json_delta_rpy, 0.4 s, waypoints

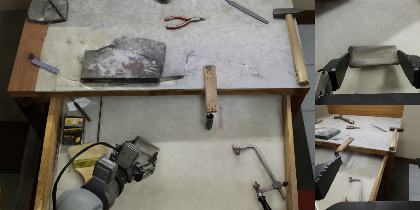R 420 -316 159, 92 29 -25, 30 -96 -1, 100. L 573 80 -100, 73 -36 -58, -49 -87 -9, 64. Camera 117 -9 859, 52 5 -85, 2 -100 -5

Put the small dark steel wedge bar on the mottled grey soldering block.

{"left": {"position": {"x": 27.9, "y": 0.3, "z": 121.2}, "rotation": {"roll": -1.2, "pitch": 3.7, "yaw": 14.2}, "grip": 0.23}}
